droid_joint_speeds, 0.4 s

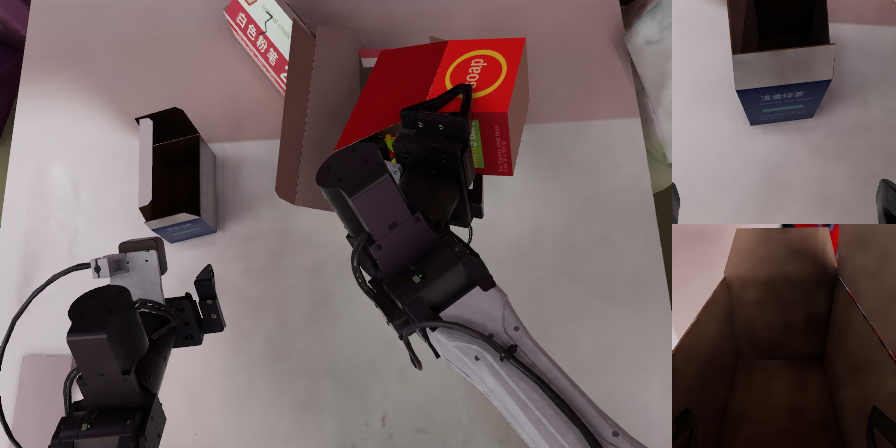R joints 37 100 74 -17 56 -75, 431 -74 227, 83 -40 -38, 48 19 86, 81. L joints 7 57 25 -11 -1 -1, 288 268 105, 72 10 -69, 14 -99 0, 98. Camera 160 -14 873, 25 10 -96, 4 -99 -10

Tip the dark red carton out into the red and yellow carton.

[-0.28, -0.16, -0.34, 0.36, -0.50, 0.43, 0.23, 0.00, 0.00, 0.00, 0.00, 0.00, 0.00, 0.00]
